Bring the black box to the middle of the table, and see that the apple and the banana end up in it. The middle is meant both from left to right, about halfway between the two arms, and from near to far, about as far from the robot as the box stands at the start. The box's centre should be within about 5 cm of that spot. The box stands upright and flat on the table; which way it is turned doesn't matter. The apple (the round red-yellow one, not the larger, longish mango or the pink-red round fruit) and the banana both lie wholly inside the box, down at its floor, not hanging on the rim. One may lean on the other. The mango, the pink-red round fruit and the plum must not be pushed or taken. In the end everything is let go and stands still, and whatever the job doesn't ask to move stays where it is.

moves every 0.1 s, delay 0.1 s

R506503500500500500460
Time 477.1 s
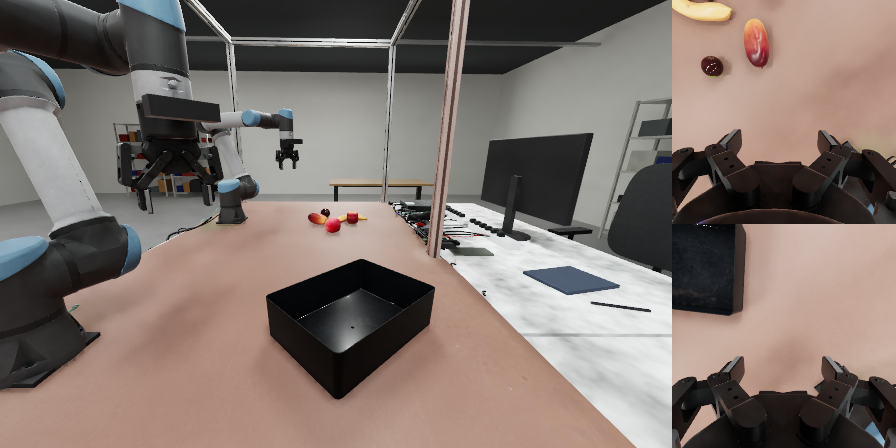C515 R436520361499600499436499423085 L433521627500600502436501423085

R513507500500501500460
R530517499500502500462
R543524499500503500478
R555536499500504500494
R559542500501505500500
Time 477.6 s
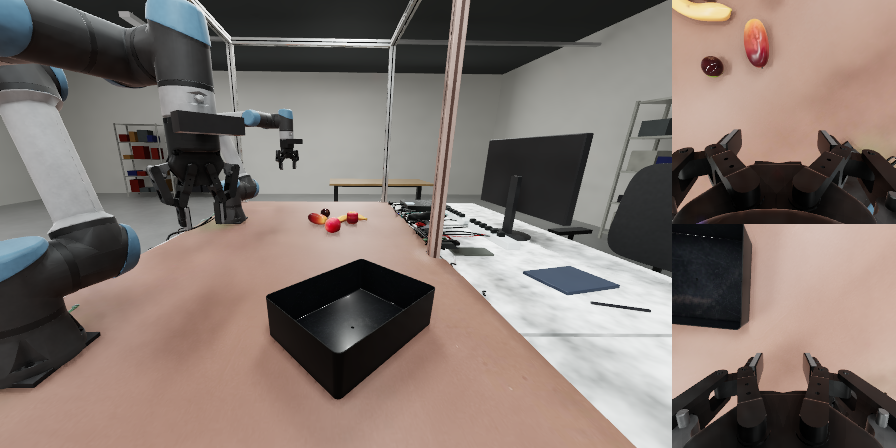C515 R448527361500600499434499425045 L433521627500600502436501423085

R559550499501505500500
R557553499501505500500
R547553500500504500500
R539551500500504501500
R524538500
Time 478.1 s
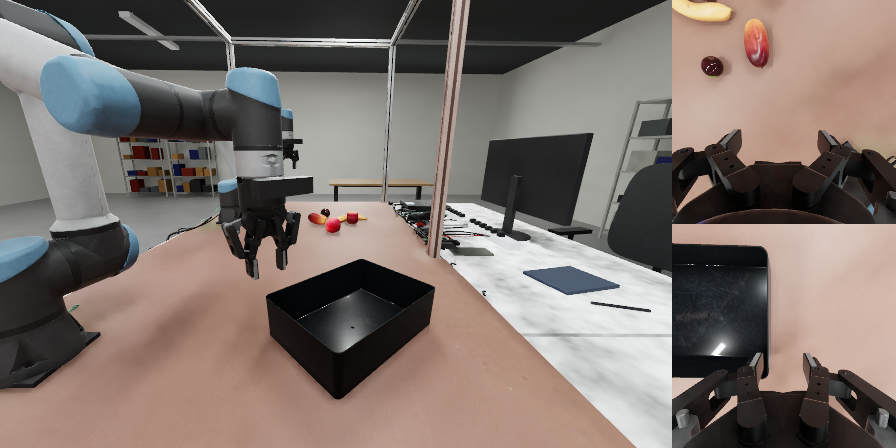C515 R473549360501600500428500430045 L433521627500600502436501423085

R515528500
R505512501
R501507501
R498502501
R498502501
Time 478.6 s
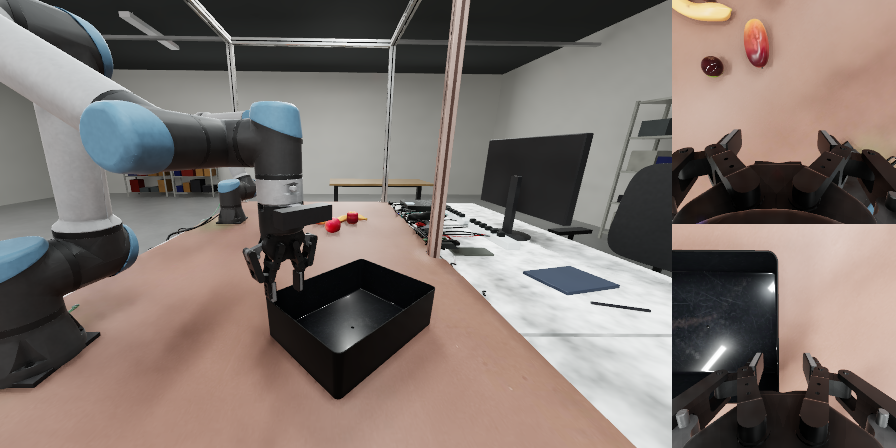C515 R479557360500600500427500432045 L433521627500600502436501423085

R498502501
R499502501
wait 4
R503507499500500500490
R507513499500500500490
R512531498500500500491
R514544498
R510550498
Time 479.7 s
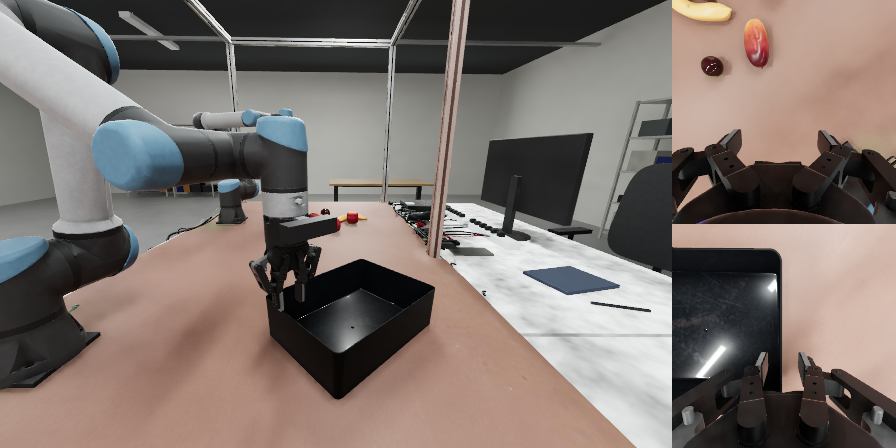C515 R481564360500600500427500432035 L433521627500600502436501423085

R505546500
R500533500
R500523500
R500509500500500499465
R501503500500500500465
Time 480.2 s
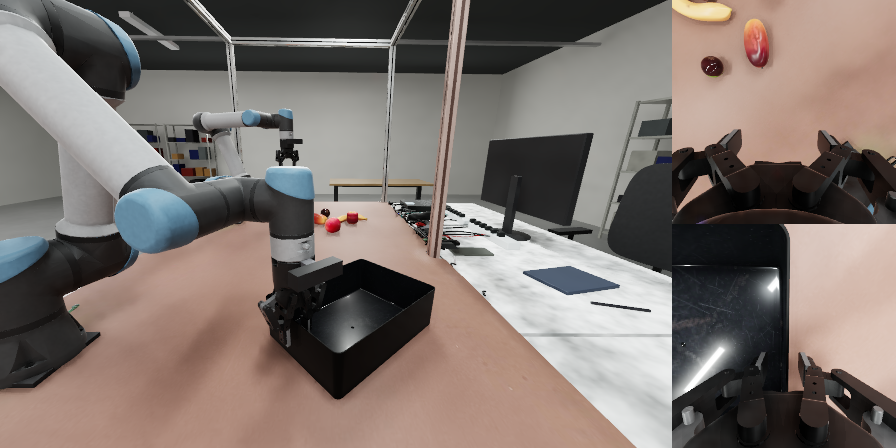C515 R483581359500600500427500431034 L433521627500600502436501423085

R501498500500500500467
R501496499500500500483
R501497499
R501497499
R501498500
R501498500
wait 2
R501491500
R501484500
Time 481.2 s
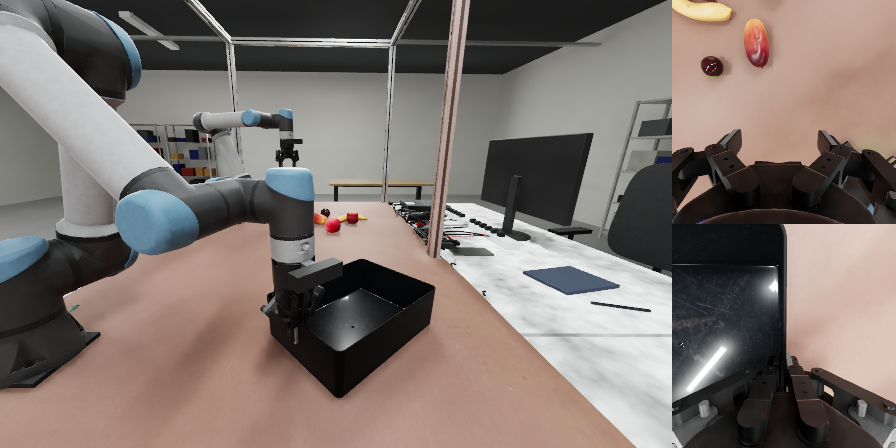C515 R483580360500600500427500432004 L433521627500600502436501423085

R500472513
R500466526
R500470551
R500480567
R499491579 L507502499
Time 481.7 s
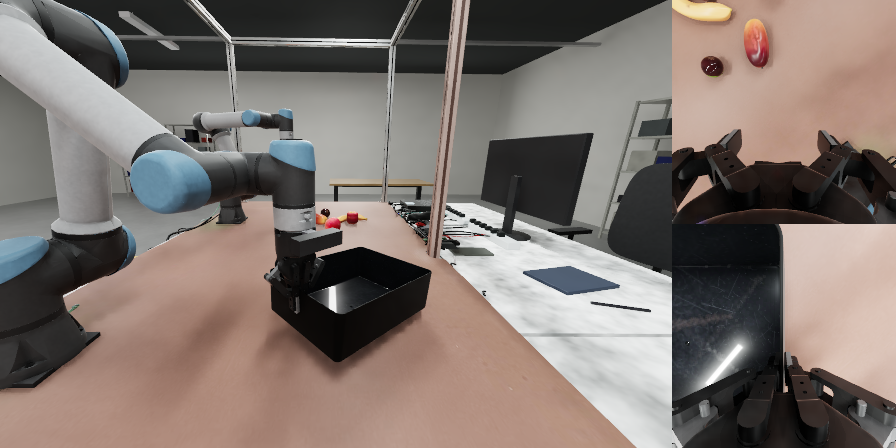C515 R483569371499600500427499432004 L433521627500600502436501423085

R499495580 L514504499
R499499580 L533510497500501500500
R499500580 L548514496500502500500
R499501580 L564520494500504500500
R499501580 L570522494499505500500
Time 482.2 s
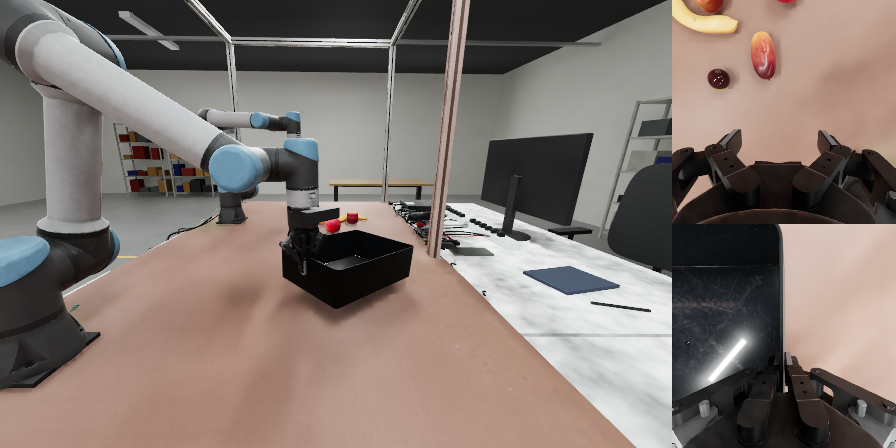C515 R482567408500600500427500431004 L446525626499600502434501425085

R499501580 L574526494499505500500
R499501580 L574527494499505500500
R499503580 L572530494500505500500
R499504581 L572531494499506499500
R499511576 L570535494499506499500
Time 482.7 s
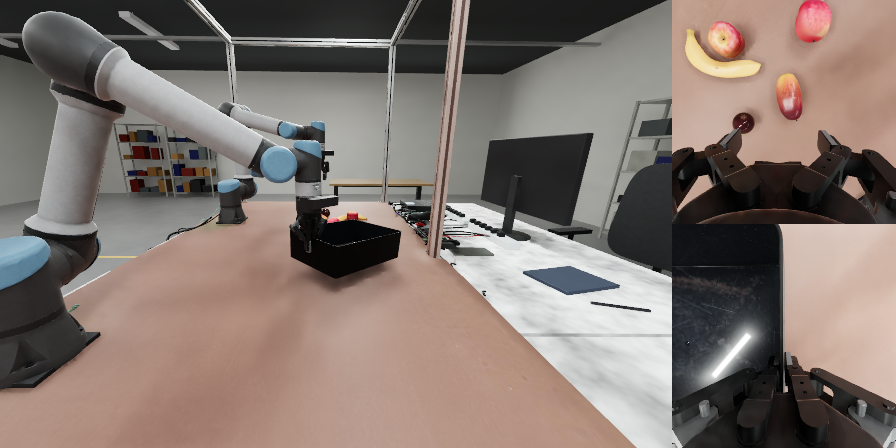C515 R481567444500600500427500431004 L479537623499600501428501430085

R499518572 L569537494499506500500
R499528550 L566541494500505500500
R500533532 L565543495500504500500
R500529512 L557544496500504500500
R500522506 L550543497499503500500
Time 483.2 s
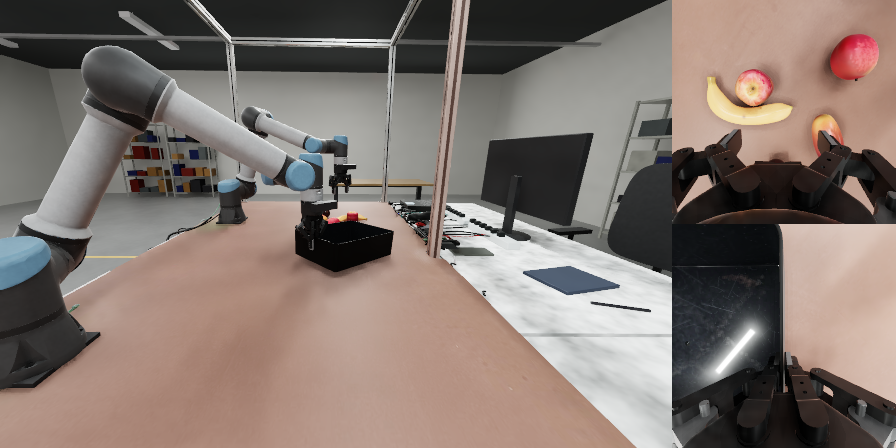C515 R481577468500600500427500431004 L509555620500600501423500436085

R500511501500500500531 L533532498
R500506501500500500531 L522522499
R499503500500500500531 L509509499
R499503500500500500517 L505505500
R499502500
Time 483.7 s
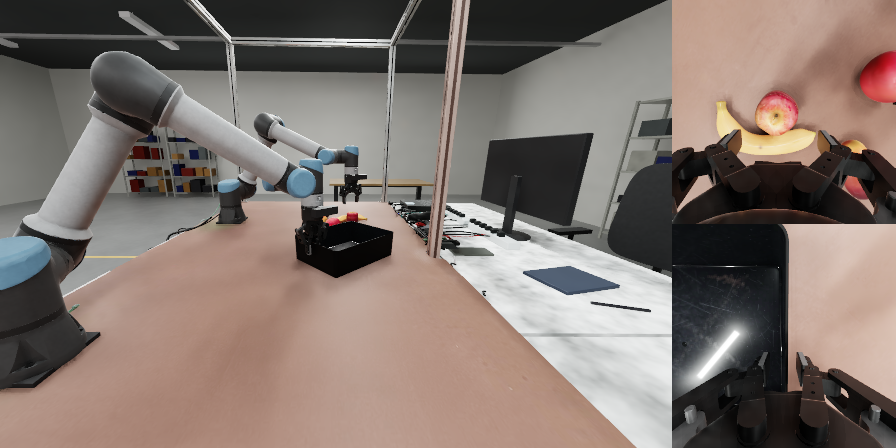C515 R481580469500600500427500431033 L521566619500600500421500438085

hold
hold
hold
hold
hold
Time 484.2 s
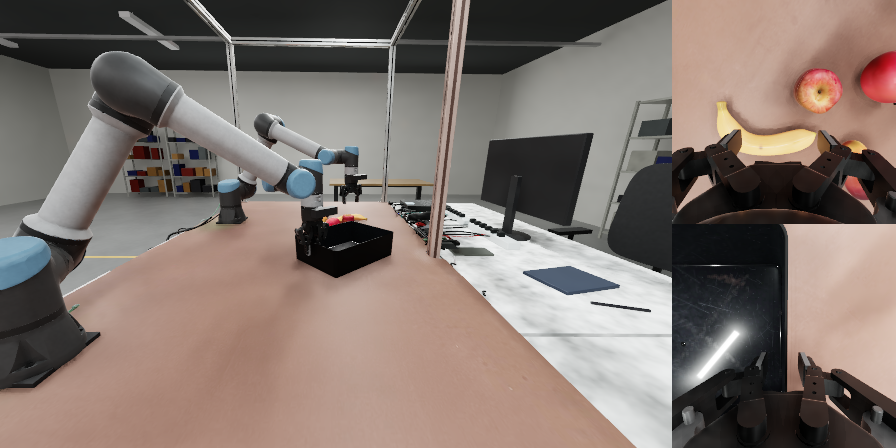C515 R481580469500600500427500431035 L521567619500600500421500438085

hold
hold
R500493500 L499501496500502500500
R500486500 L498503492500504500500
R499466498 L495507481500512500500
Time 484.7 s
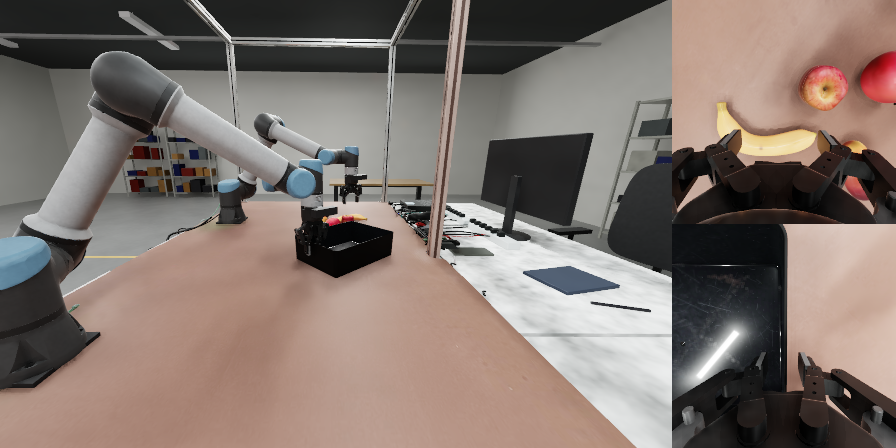C515 R481579469500600500427500431035 L521567618500600500421500439085

R498450497 L492511474500518500500
R486441483 L489517464500528500500
R475443469 L488520460500533500500
R462453453 L489523463500532500500
R457462447 L491524469501526500500
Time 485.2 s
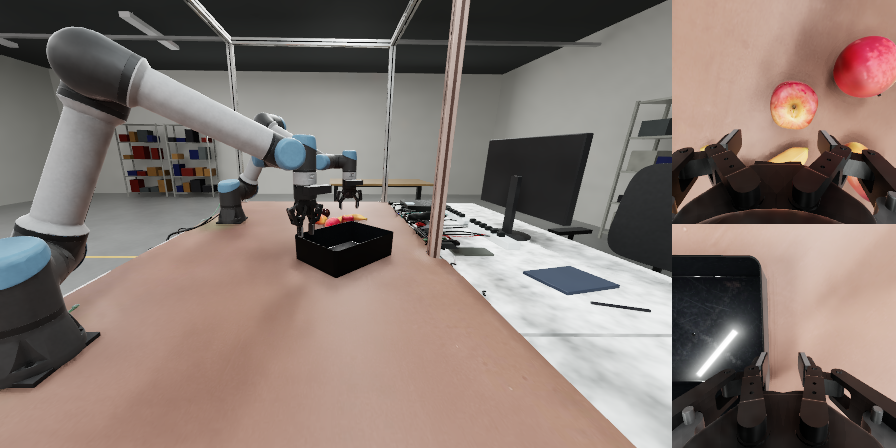C515 R474560462500600500427499431035 L518573605500600500404500472085

R452473441 L494527483501515500500
R451478440 L496529491501509501500
R451482439 L498529499
R450483440 L498527499
R450484440 L498521500
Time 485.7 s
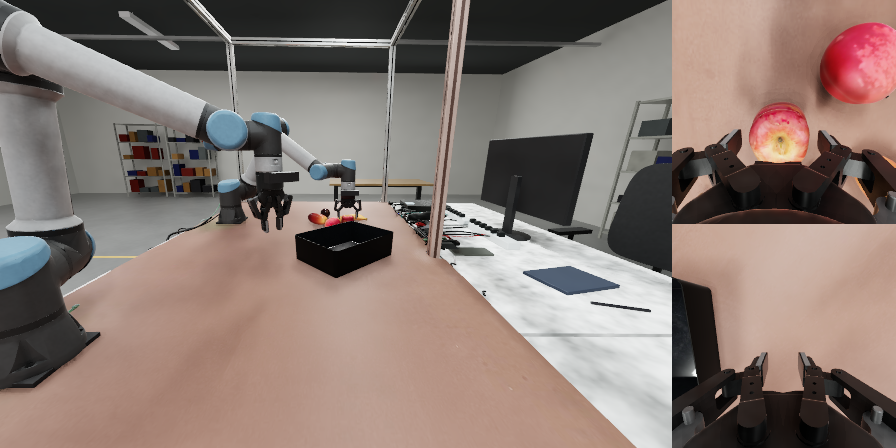C515 R452550435500600500427500431035 L516585599500600500400500491085

R449485440 L498516500
R454486444 L498507500500500500460
R458487449 L498502500500500500460
R471491465 L498499500500500500460
R480494476 L498498500500500500460
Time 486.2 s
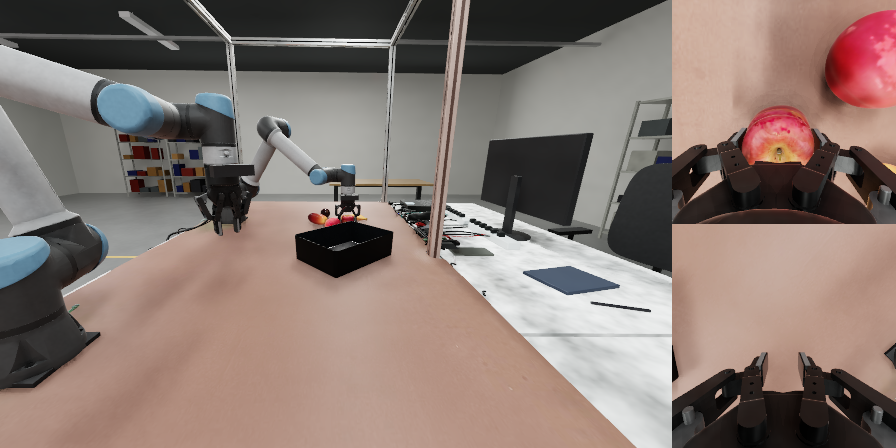C515 R431544411500600500427500431035 L516590599500600500400500492067

R491497490 L499498500500500500460
R495498495 L499498500500500500460
L499498499500500500460
hold
hold
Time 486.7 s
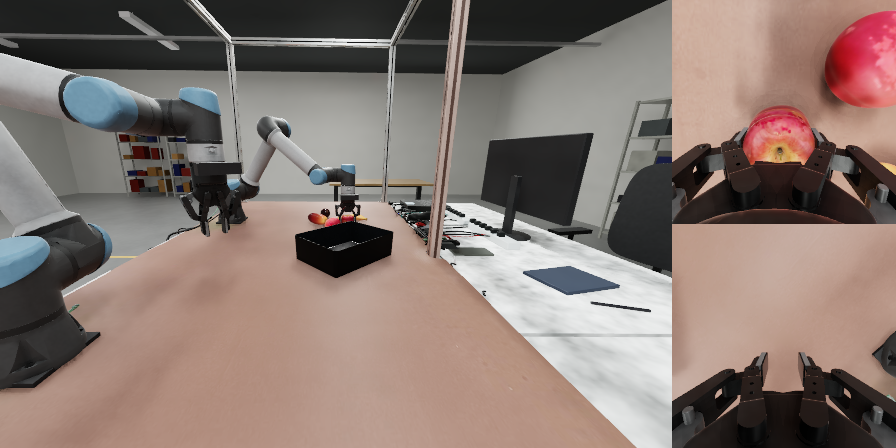C515 R428543406500600500427500431035 L516589599500600500400500492064

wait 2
L499493500
L499487500
L500468499
L501454499
L502438490500505500490
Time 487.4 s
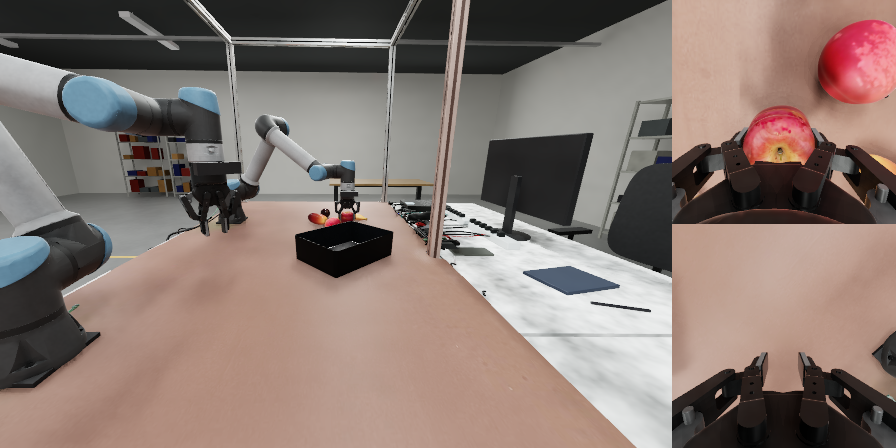C515 R428543406500600500427500431035 L515582599500600500400500492064

L503433481500509500490
L504440462500514500490
L505452450500516499490
L506473435500519499490
L507485429499520499490
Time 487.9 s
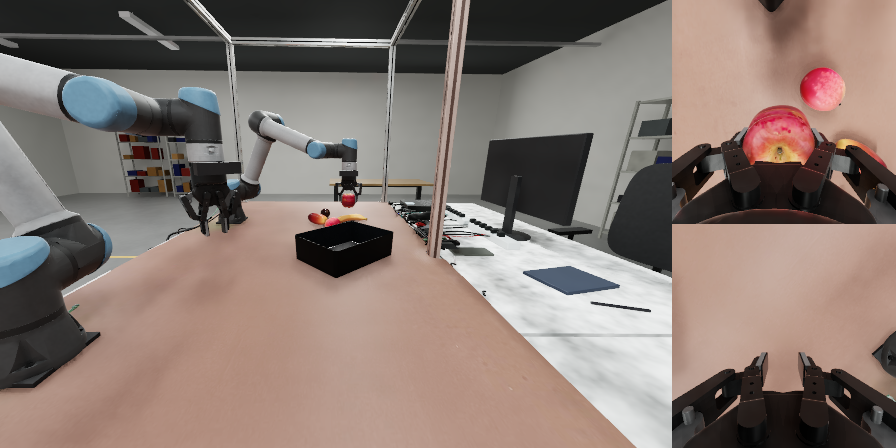C515 R428543406500600500427500431035 L517557584500600500400500509064

L507499425500521500490
L507503425500522500490
L507507425501522500490
L507507426500521500490
L506508426500519500490
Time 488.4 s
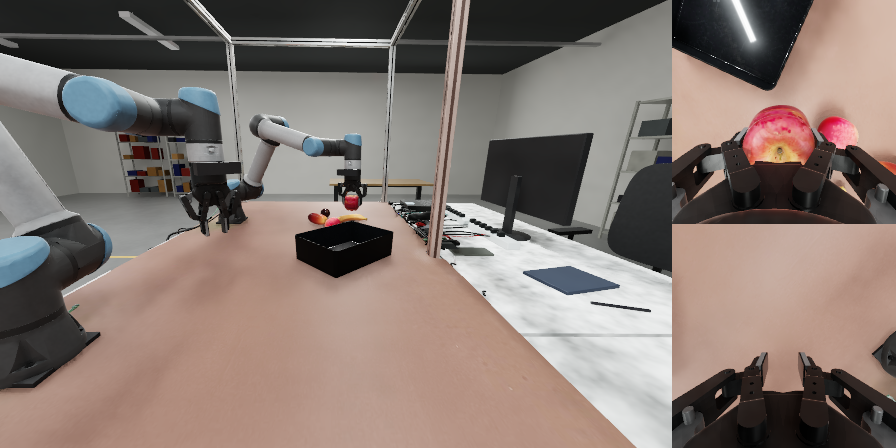C515 R428543406500600500427500431035 L520556551500600500409500542064

L506508426500518500490
L506508432500515500490
L506508440501512501490
L504506459501507501490
L502505472501505500490
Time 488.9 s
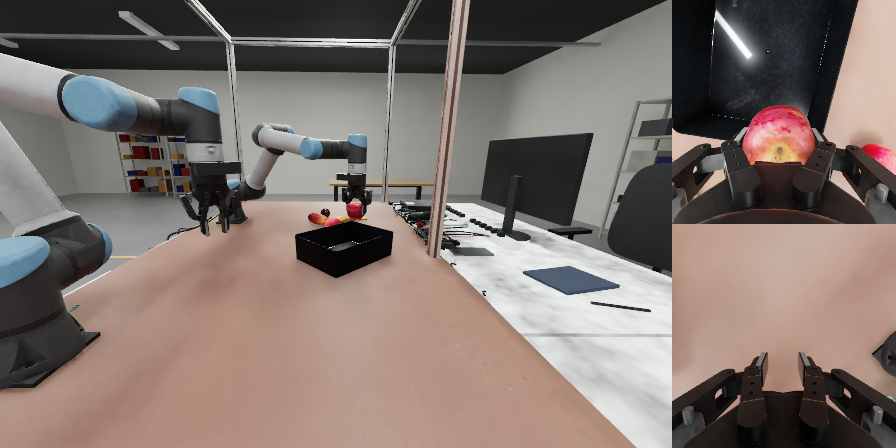C515 R428543406500600500427500431035 L522558520500600500422500562064

L501504488
L501504494
L501503499
L501502500
L501502500
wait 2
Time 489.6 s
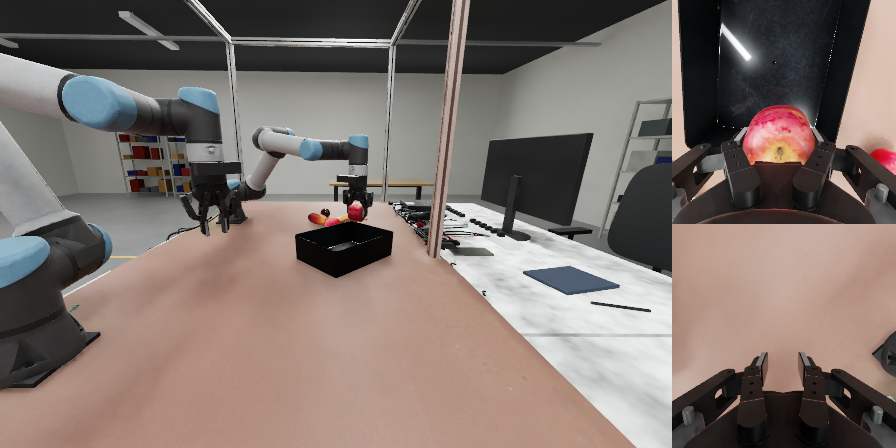C515 R428543406500600500427500431035 L522559515500600500424500565064

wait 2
L501506499
L501512498
L502527496
L501539496
L501551497
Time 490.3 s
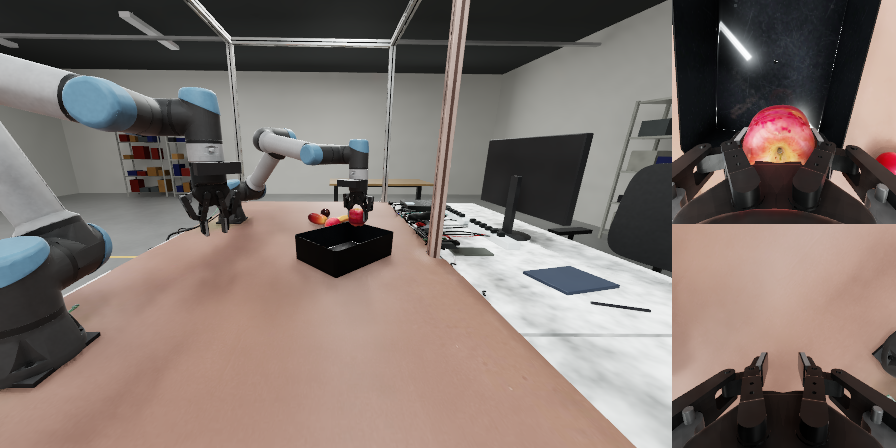C515 R428543406500600500427500431035 L523565514501600500424500565064

L500555499
L499547500
L499537500
L499523501
L499518501
